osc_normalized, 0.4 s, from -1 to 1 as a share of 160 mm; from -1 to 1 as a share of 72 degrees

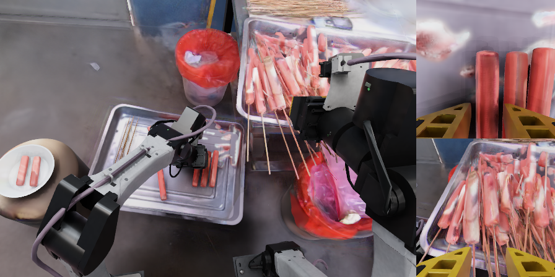R 247 -238 636, 86 -5 -52, -6 -100 0, 27. L 314 -52 271, 15 -34 -93, -24 -92 30, 25. Camera -3 4 996, 47 -12 -87, -14 -99 6

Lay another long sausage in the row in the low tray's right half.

[0.000, 0.000, 0.000, 0.000, 0.000, 0.000, 0.41, -0.041, 0.026, 0.149, 0.006, 0.002, 0.005, 0.54]
